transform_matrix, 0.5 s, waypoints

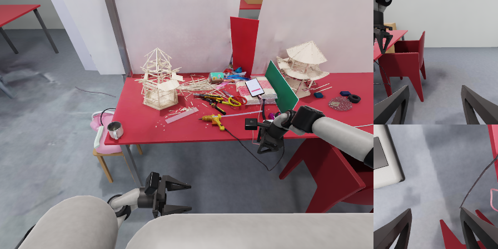R 504 -227 141, 7 25 -97, 97 -24 1, 54. L 280 59 197, 1 -100 -1, -100 -1 0, 59. Base. Camera 63 62 720, 70 0 -72, 0 -100 0
right matrix: 0.228 0.971 0.069 0.504 0.939 -0.238 0.249 -0.227 0.258 0.008 -0.966 0.141; gripper: 0.054
left matrix: 0.001 -1.000 0.006 0.280 -0.007 -0.006 -1.000 0.059 1.000 0.001 -0.007 0.197; gripper: 0.059
base: 0.000 0.000 0.000

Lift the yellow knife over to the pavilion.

right matrix: 0.229 0.971 0.070 0.504 0.938 -0.239 0.249 -0.227 0.259 0.009 -0.966 0.141; gripper: 0.055
left matrix: 0.002 -1.000 0.008 0.280 -0.008 -0.008 -1.000 0.059 1.000 0.002 -0.008 0.197; gripper: 0.060
base: 0.025 0.005 0.000
